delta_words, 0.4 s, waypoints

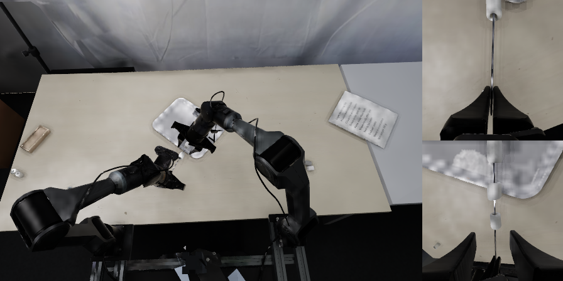R -87 818 394, -44 89 -11, 83 36 -42, 41. L -151 852 285, 9 97 21, 92 0 -40, 2. Camera 925, 0 89 46, 100 0 0

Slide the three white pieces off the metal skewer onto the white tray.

R right 1 near 1 tipaway 0 close 1 L left 2 up 3 tipaway 0 close 2
